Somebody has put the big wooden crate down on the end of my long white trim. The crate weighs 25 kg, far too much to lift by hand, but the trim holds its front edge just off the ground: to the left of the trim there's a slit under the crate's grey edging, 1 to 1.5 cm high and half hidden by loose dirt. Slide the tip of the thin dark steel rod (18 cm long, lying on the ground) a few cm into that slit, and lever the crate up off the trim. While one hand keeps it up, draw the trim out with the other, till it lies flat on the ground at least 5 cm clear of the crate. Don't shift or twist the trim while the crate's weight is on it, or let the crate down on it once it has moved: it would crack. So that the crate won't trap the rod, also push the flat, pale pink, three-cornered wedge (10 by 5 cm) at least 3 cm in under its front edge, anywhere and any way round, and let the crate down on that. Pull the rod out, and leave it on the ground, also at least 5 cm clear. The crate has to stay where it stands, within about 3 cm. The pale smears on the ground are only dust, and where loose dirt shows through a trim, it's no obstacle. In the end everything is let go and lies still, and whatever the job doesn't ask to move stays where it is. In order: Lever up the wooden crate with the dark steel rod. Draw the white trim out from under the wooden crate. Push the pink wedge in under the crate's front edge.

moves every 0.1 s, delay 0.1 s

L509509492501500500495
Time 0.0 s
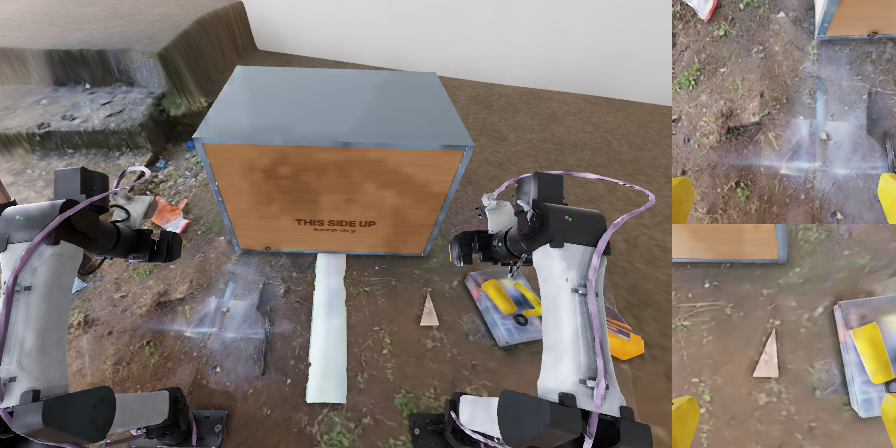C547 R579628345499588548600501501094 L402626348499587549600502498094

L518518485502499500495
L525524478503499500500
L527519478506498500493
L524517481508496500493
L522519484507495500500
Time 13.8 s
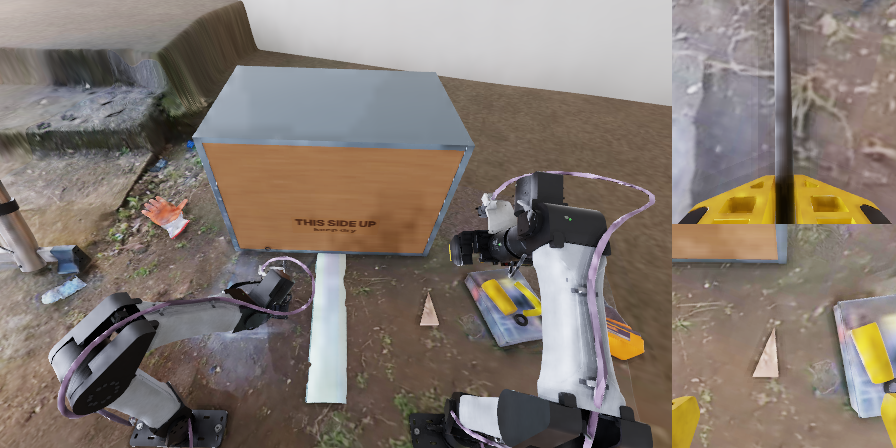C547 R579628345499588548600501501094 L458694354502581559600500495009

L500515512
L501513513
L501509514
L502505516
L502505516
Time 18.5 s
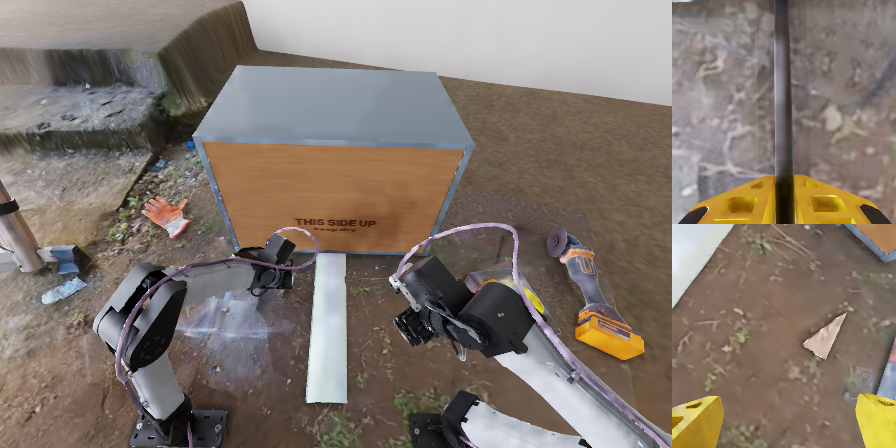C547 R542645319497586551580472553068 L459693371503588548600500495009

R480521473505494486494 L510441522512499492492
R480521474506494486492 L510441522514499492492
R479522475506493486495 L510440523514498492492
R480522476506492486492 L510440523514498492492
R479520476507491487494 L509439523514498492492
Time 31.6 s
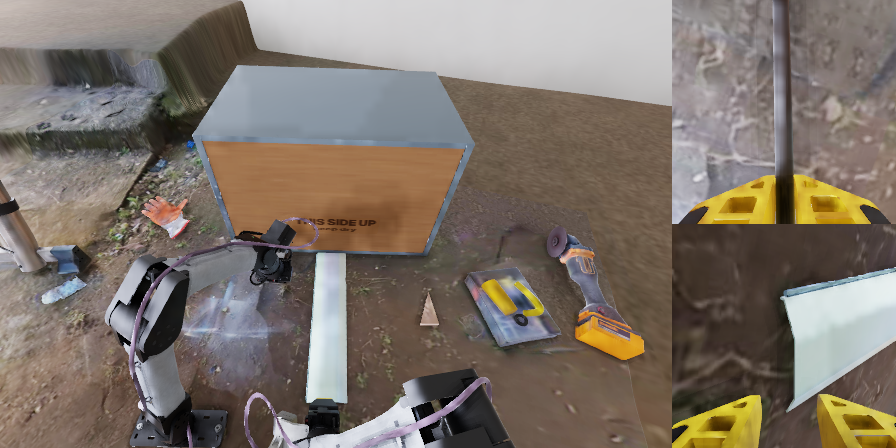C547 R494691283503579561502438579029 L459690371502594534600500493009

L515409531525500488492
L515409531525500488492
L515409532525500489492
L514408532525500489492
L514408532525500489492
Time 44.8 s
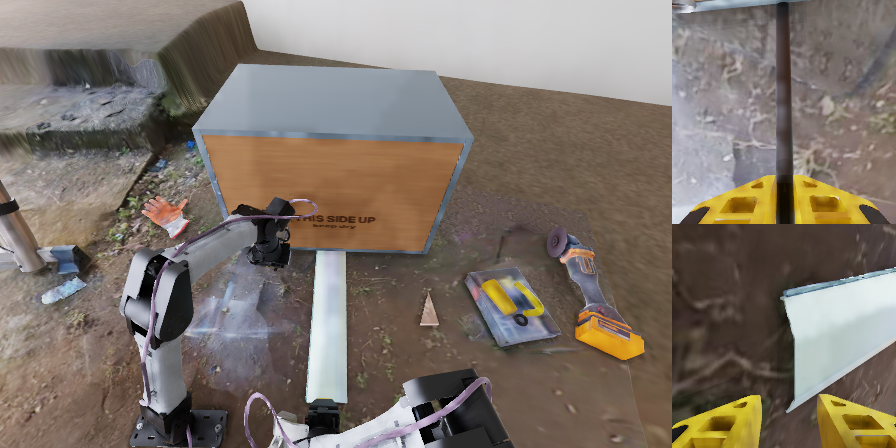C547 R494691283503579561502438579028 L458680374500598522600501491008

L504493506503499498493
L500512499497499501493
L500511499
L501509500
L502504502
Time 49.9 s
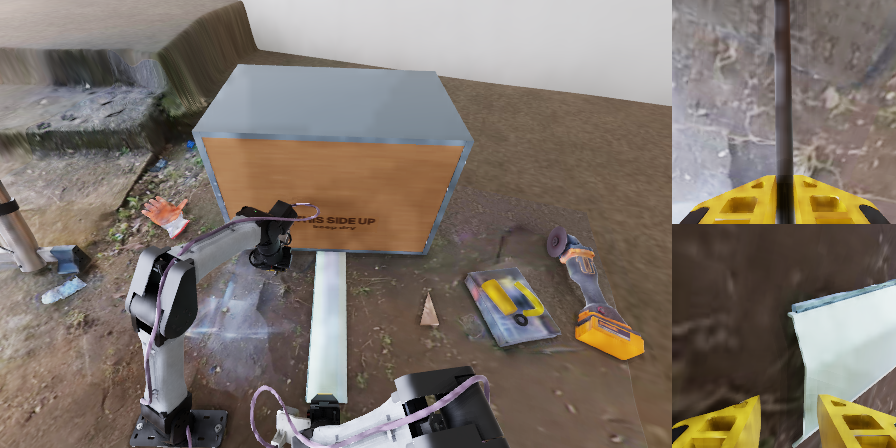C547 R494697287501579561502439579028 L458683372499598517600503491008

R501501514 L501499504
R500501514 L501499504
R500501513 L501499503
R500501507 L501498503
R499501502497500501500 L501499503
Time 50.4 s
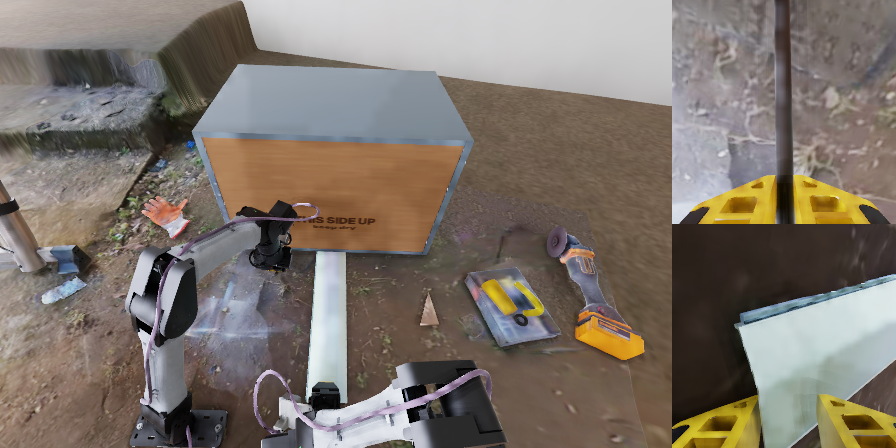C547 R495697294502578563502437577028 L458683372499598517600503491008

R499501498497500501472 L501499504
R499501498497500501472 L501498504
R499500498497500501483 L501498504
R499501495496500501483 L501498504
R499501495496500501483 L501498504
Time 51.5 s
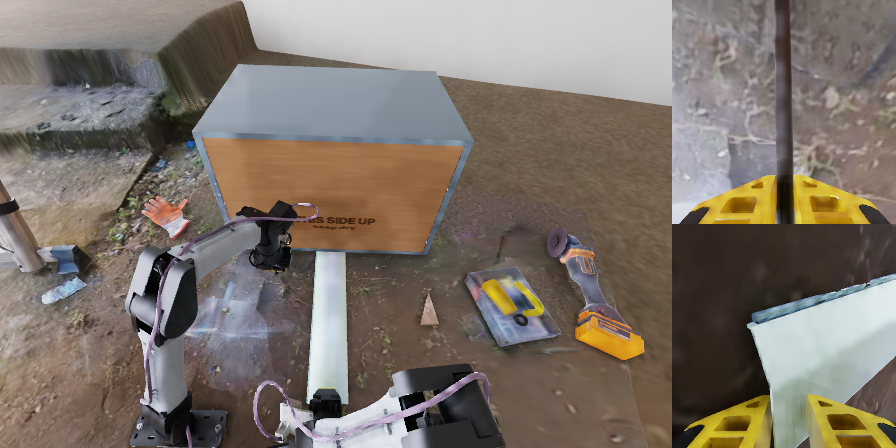C547 R495698288501575567501433575017 L458683372499598517600503492008

R509500446491501500490 L501498503
R514500445490501500490 L501498503
R518500444489501500490 L501498504
R520501443488501500490 L501498504
R515503457489503499490 L501498503
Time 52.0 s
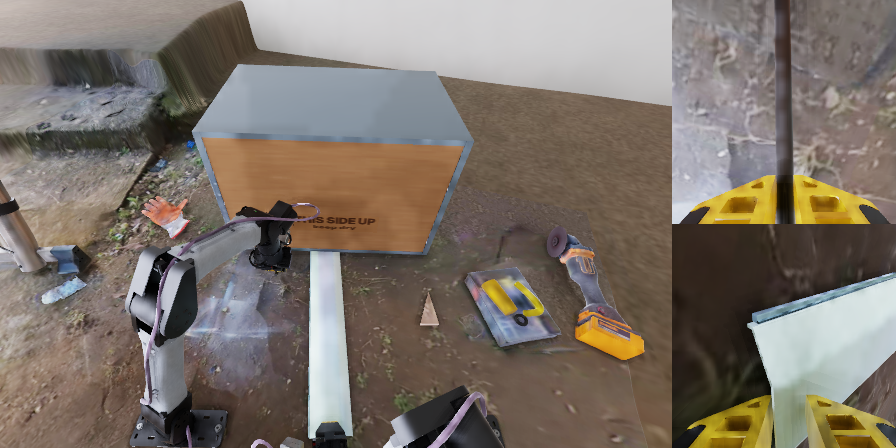C547 R498696272496574567496433574016 L458683372499598517600503492008

R514503459488504499490 L501498503
R513503460488504499490 L501498504
R514503458488503499490 L501498504
R512504463488504499490 L501498504
R510505466488504499490 L501498504
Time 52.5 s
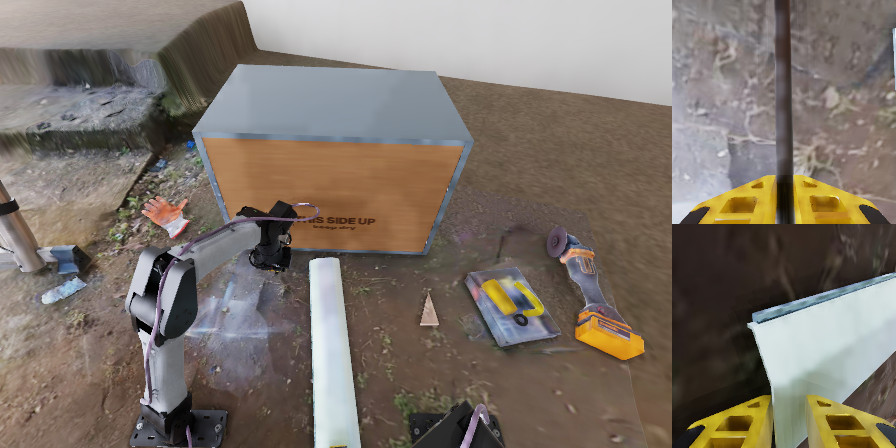C547 R502696264495574567494433574016 L458683372499598517600503492008

R509505468487504499490 L501498503
R509505467487504499490 L501498504
R508505467487504499490 L501498504
R507505468487504499490 L501498504
R507505468487504499490 L501498504
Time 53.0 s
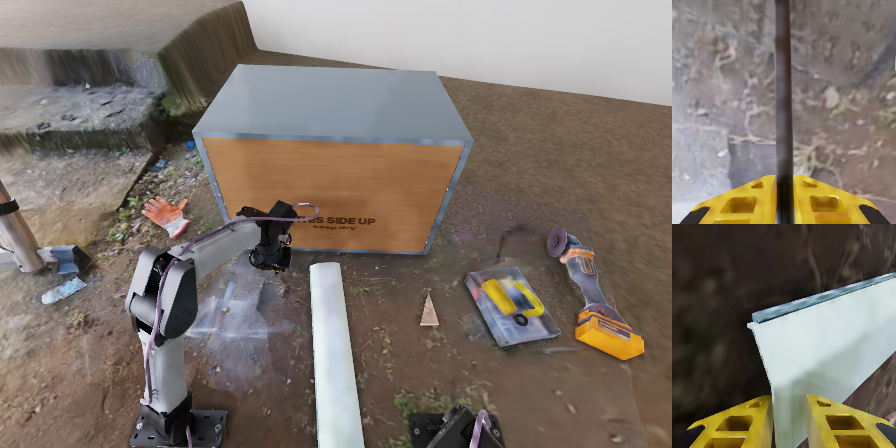C547 R504695259494575566493433574016 L458683372499598517600503492008

R507505468487504499490 L501498504
R507505468487504499490 L501498504
R505506471487505499490 L501498503
R504506474487505499490 L501498503
R503506475487505499490 L501498503
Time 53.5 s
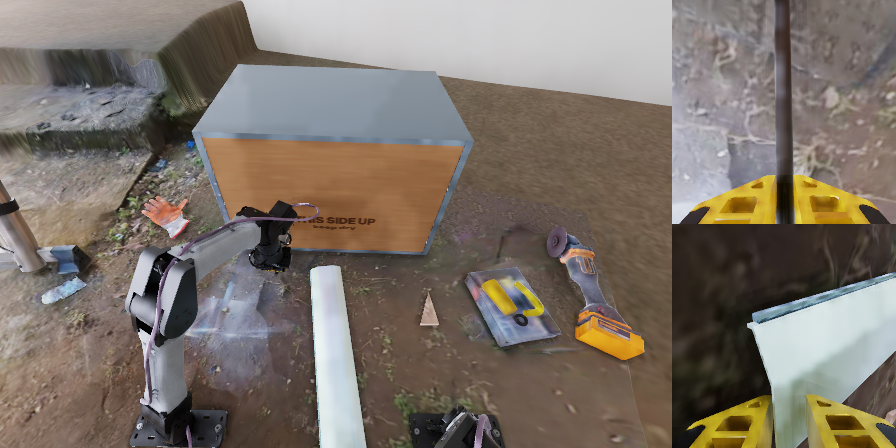C547 R505695257494575566493434574016 L458683372499598517600503492008

R503506476487505499490 L501498504
R503506476487505499490 L501498504
R504506476487505499490 L501498503
R503506476487505499490 L501498503
R503506476487505499490 L501498504
R503506476487505499490 L501498504
R503506476487505499490 L501498504
R503506476487505499490 L501498504
R504507477488504499490 L501498504
R504509480488504499490 L501498503
R504510483489504498490 L501498504
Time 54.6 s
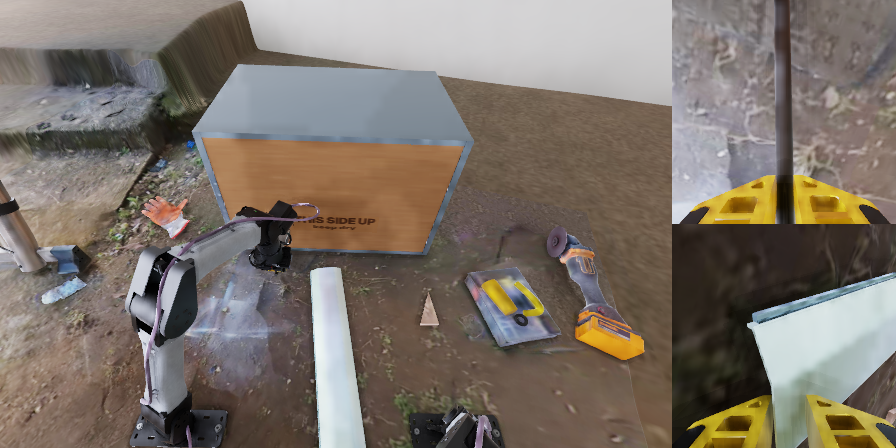C547 R505694255494576565493434575016 L458683372499598517600503492008

R504510484489504498490 L501498503
R504510484489504498490 L501498504
R504509484489504498490 L501498504
R503509484489504498490 L501498504
R503510484489504498490 L501498503
R503510484489504498490 L501498503
R504510485489504498490 L501498504
R504510485489504498490 L501498504
R504510485489504498490 L501498504
R504510485489504498490 L501498504
R504509481489504498490 L501498503
R504509478489504498490 L501498504
R505508475490504498490 L501498504
R505508474490504498490 L501498504
R505508474490504498490 L501498504
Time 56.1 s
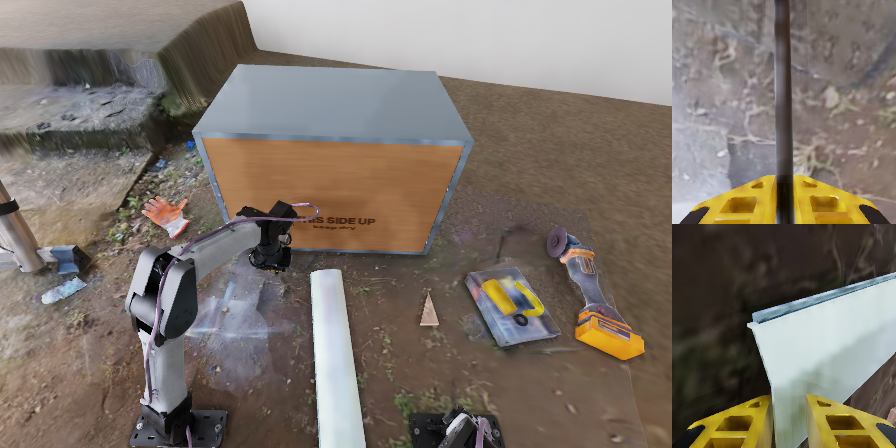C547 R505694253494576564493435576016 L458683372499598517600503492008

R505507476491504498490 L501498504
R504507481492504499490 L501498504
R504507486493504499490 L501498504
R504508489493504499514 L501498504
R504509490493504499508 L501498504
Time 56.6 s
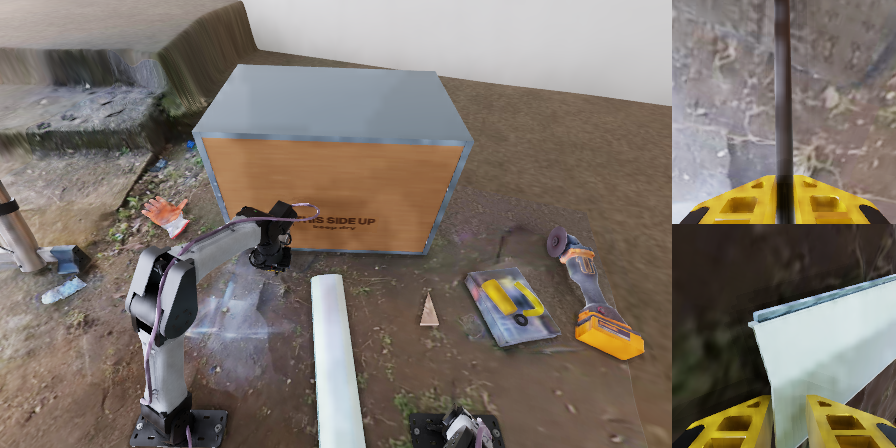C547 R505695248495579561494439579017 L458683372499598517600503492008

R503508492495503499506 L501498504
R503499507504500498500 L501498504
R503493503504499498500 L501498504
R503490495500498498500 L501498503
R503479497498502501500 L501498504
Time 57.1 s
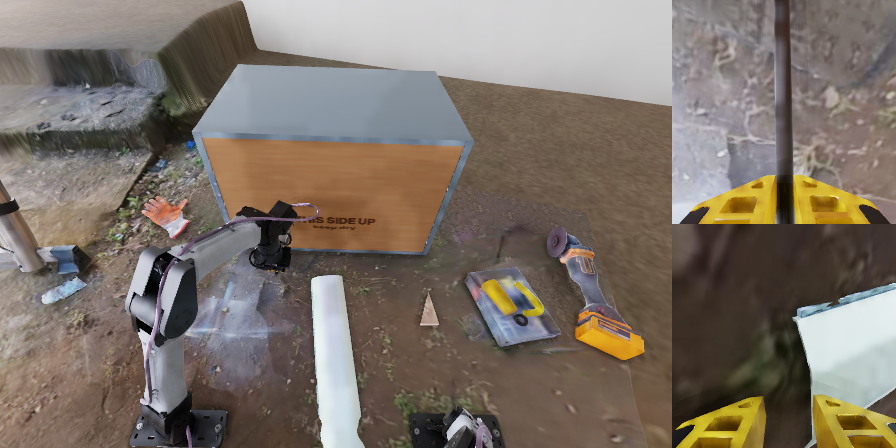C547 R505698240497587549498451587024 L458683372499598517600503492009

R504468507498505504500 L501498504
R503455525499510508500 L501498504
R501445536498514512500 L501498504
R500454554502517510504 L501498504
R502470568506518505500 L501498504
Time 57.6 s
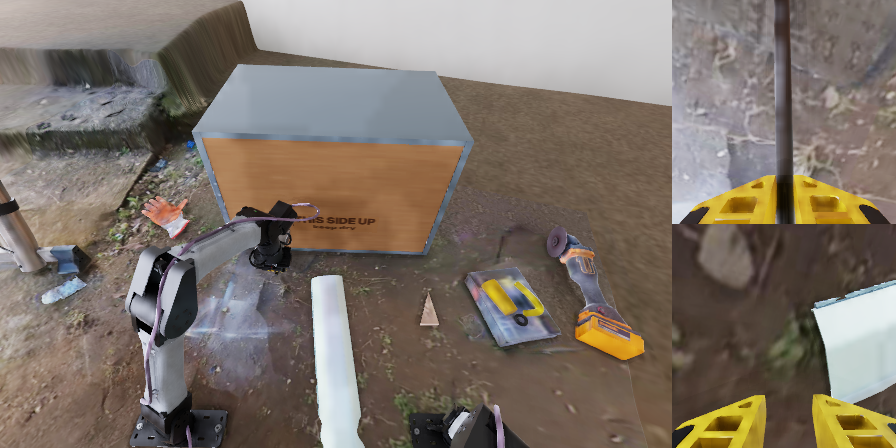C547 R502685236489595529516473595025 L458683372499598517600503492009

R506486567510515500500 L501498504
R506493566511514499506 L501498504
R505493563509513500506 L501498504
R503492564508513502500 L501498504
R503491566507513502505 L501498504
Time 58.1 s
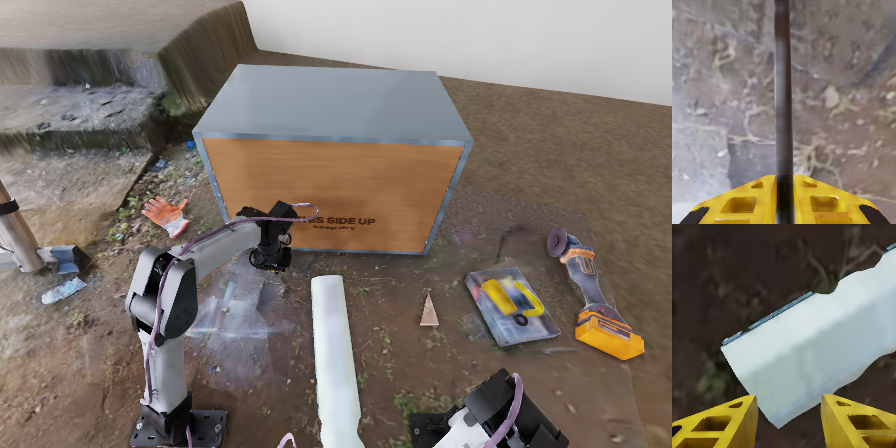C547 R500683255493596528540477589033 L458683372499598517600503492009

R505492565507512502505 L501498504
R508494562506511501500 L501498504
R513495561507511501500 L501498504
R516496561508511501500 L501498504
R518496558509511501500 L501498504
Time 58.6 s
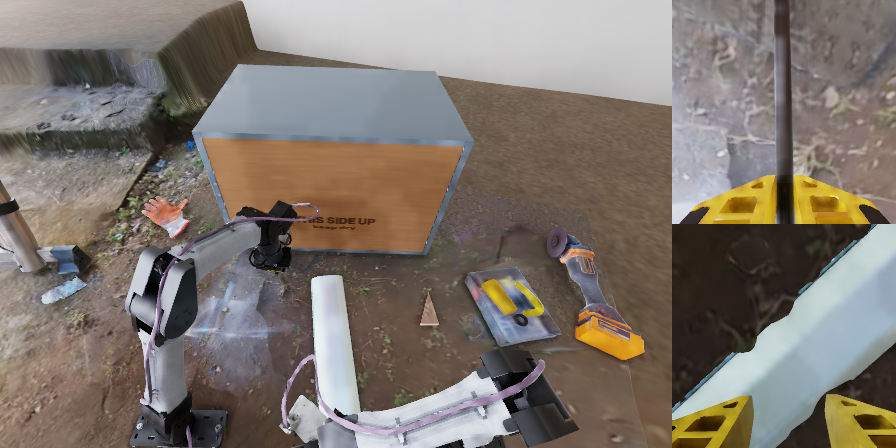C547 R498681274491596525560485579037 L458683372499599517600503492009

R521496558509511501507 L501498504
R524496558509512500507 L501498504
R527497556509512500500 L501498504
R530498555509512499500 L501498504
R533499553508512499500 L501498504
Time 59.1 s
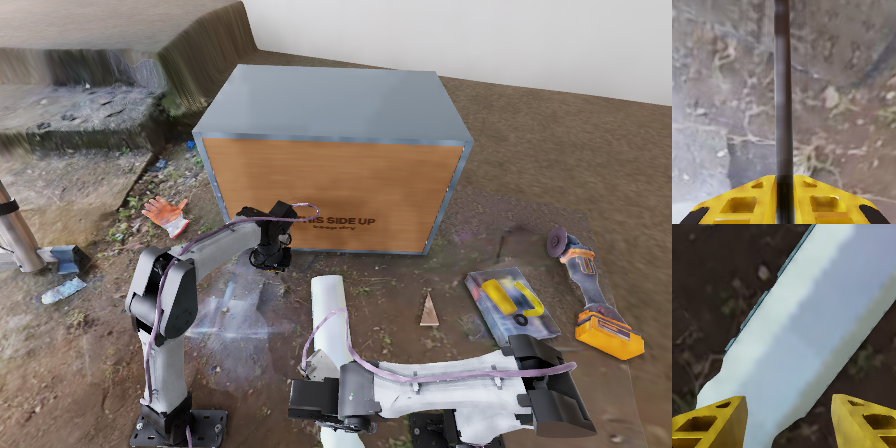C547 R501680290488595527574491566043 L458683372499599517600503492009

R534499550508512499500 L501498504
R537499548509513498507 L501498504
R539499546510513498507 L501498504
R540500543510512497500 L501498504
R544501542510513497500 L501498504
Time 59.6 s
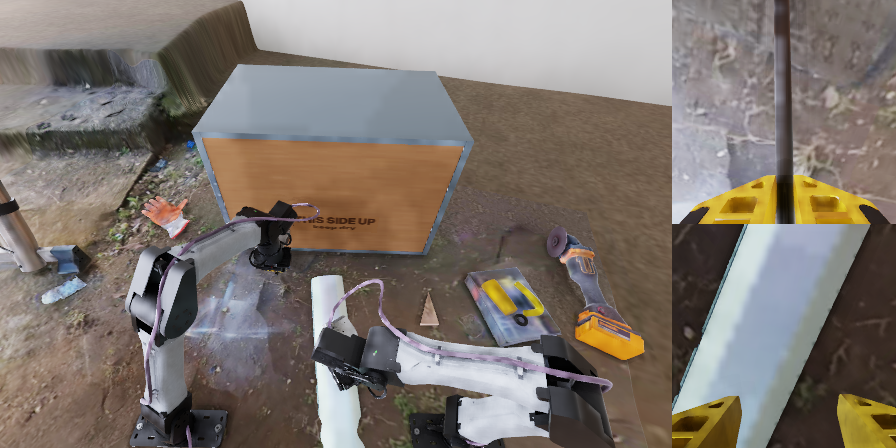C547 R509680306486594531587496549050 L458683372499599517600503492009

R547501541510514496500 L501498504
R547501538509514496500 L501498504
R549501535509514496506 L501498504
R551502533509514496506 L501498504
R550503528508513495500 L501498504
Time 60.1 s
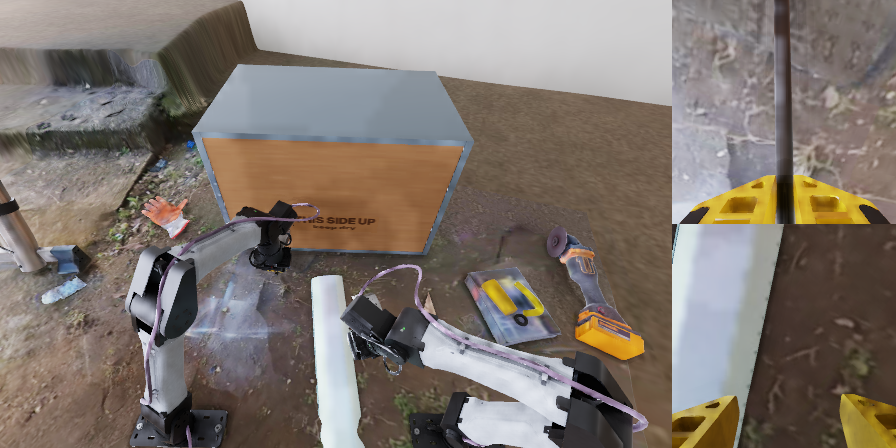C547 R521679320486591540595501530054 L458683372499599517600503492009

R551503526508514494500 L501498504
R553503524508515494500 L501498504
R552504520508514493500 L501498504
R555504517508515492507 L501498504
R556504515508515492507 L501498504
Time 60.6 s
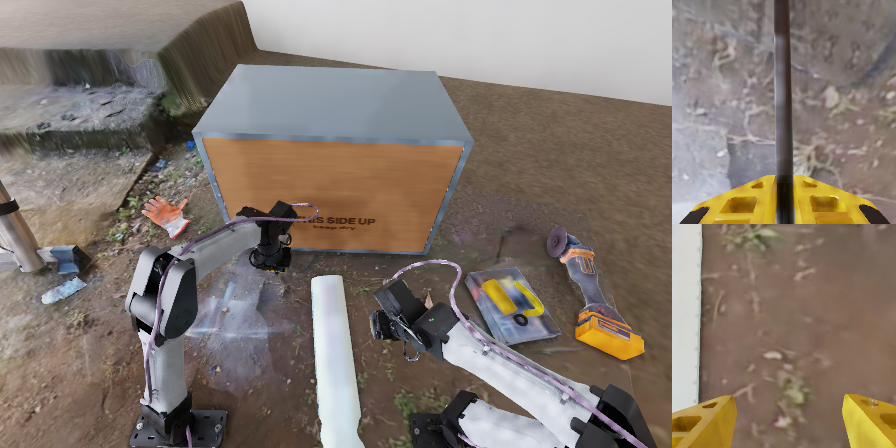C547 R536678330491587548599505510057 L458683372499599517600503492009

R558505514508515492500 L501498504
R559507513508516492500 L501498504
R556508511507516492500 L501498504
R550509509506515492500 L501498504
R544512506505511491500 L501498504
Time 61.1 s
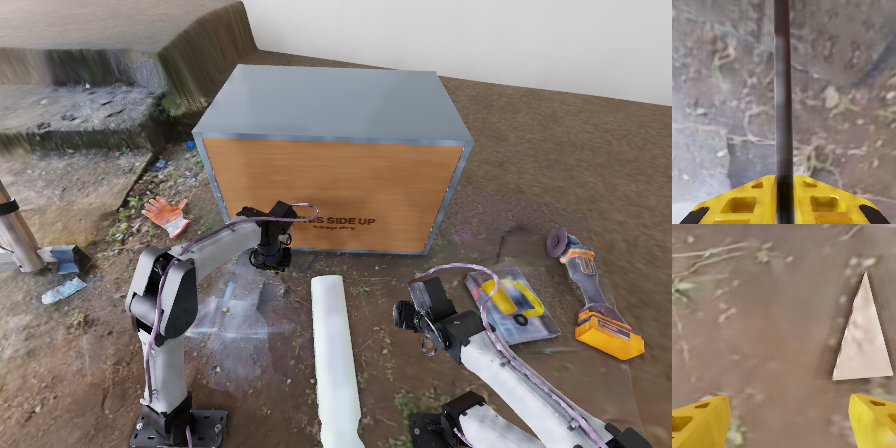C547 R554679337501582558599508488061 L458683372499599517600503492009

R538514504503508491500 L501498504
R534514501502506491500 L501498504
R527511499501504491500 L501498504
R523512498500502491500 L501498504
R521514496499502491500 L501498504
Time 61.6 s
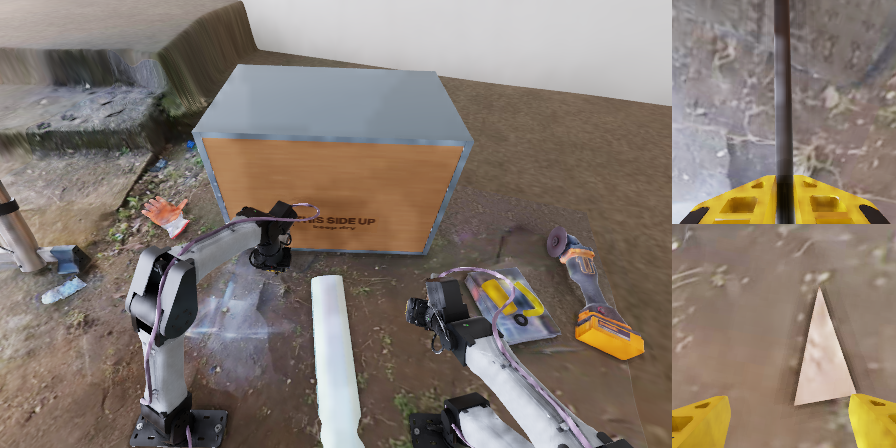C547 R561682339504579561598508483061 L458683372499599517600503492009

R522516495498503491500 L501498504
R522517494497503491500 L501498504
R522517494497503491500 L501498504
R522516493497503491500 L501498504
R521516493497503491500 L501498504
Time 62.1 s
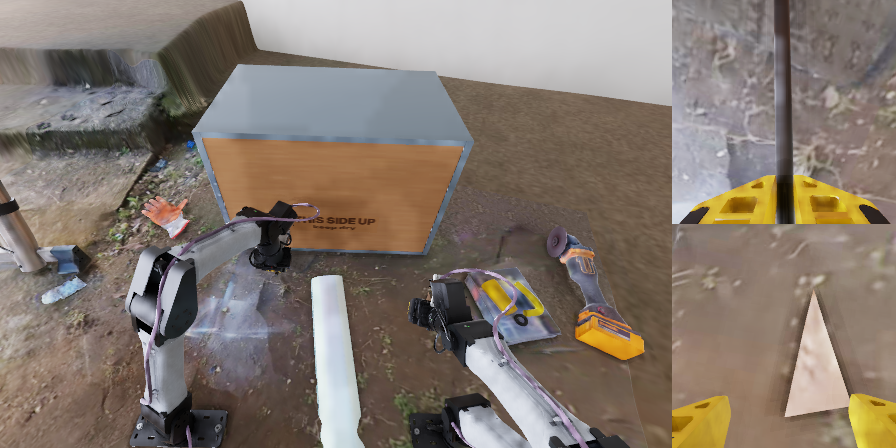C547 R563685340504579562598509483061 L458683372499599517600503492009

R519514492497503491500 L501497504
R518512492497503491500 L501497504
R517511491497503491500 L501498504
R517510491497504491500 L501498504
R518511490496504491500 L501498504
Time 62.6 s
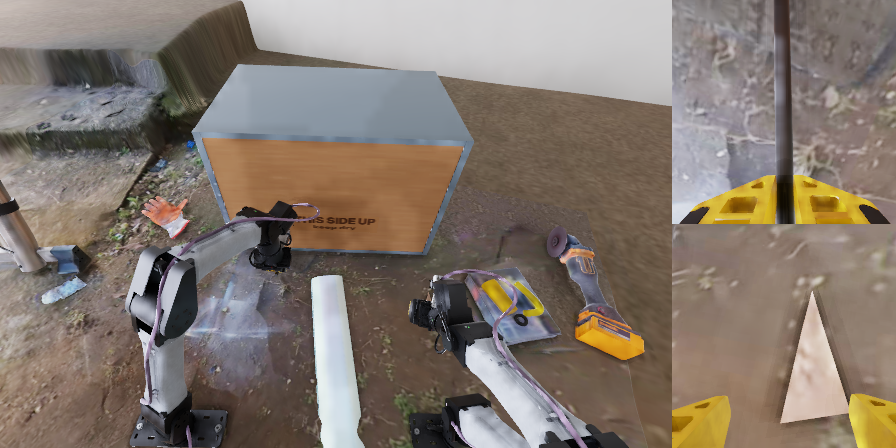C547 R564685341503578562598509484061 L458683372499599517600503492009

R518511490496504491500 L501498504
R518511490496504491500 L501498504
R518511490496504491500 L501498504
R518511490496504491500 L501497504
R518511489496505491500 L501497504
R516509491497504492500 L501498504
R514505493498504493500 L501497504
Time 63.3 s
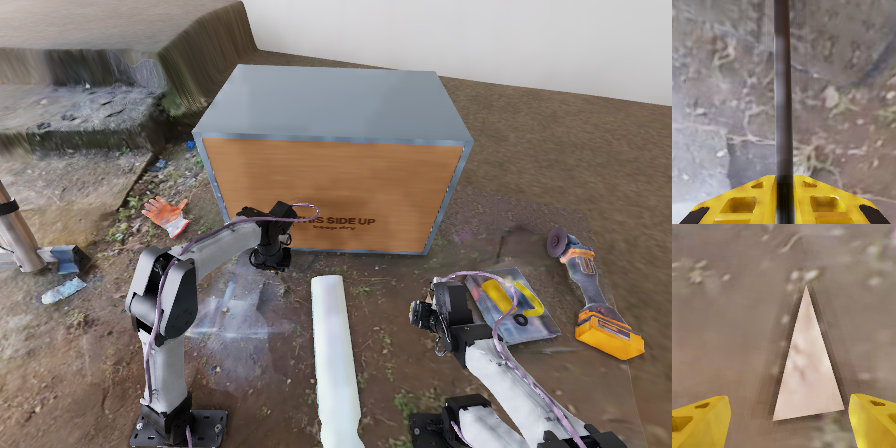C547 R565687339505579561598507484061 L458683372499599517600503492009

R512503495498504494500 L501497504
R512503495498504494500 L501497504
R511503495498504494500 L501497504
R511503495498503494500 L501497504
R511503495498503494500 L501497504
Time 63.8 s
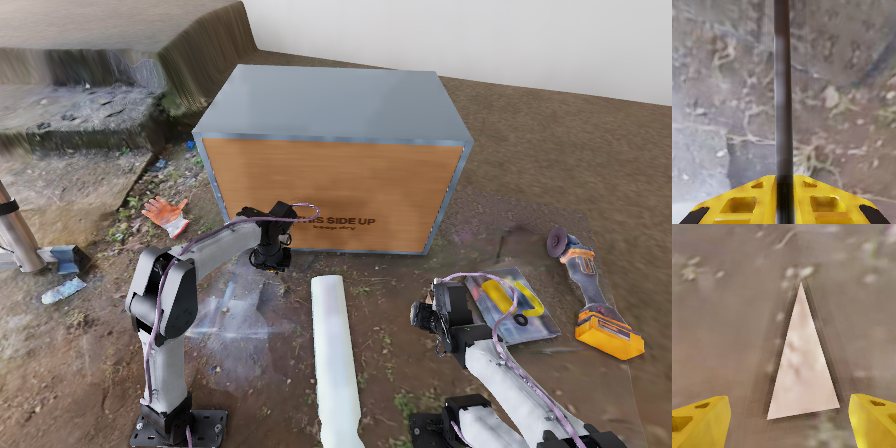C547 R565687339506579561598506483061 L458683372499599517600502492009

R510503495498503494500 L501497504
R510503495498503495500 L501498504
R510503495498503495500 L501497504
R510503495498503495500 L501497504
R510503495498503495500 L501497504
R510503495498503495500 L501497504
R509503495498503495500 L501497504
R507502496499502496500 L501497504
R504501497 L501497504
